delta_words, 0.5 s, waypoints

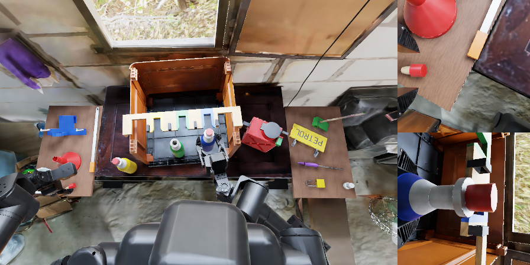R 27 838 223, -25 35 90, 97 0 26, 55. L -578 977 49, -1 100 1, 42 1 -91, 50. Camera 1049, -1 96 28, 100 1 0

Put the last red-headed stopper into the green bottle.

R left 3 up 3 away 43 tipaway 0 close 41 L down 49 near 2 tipnear 1 close 4
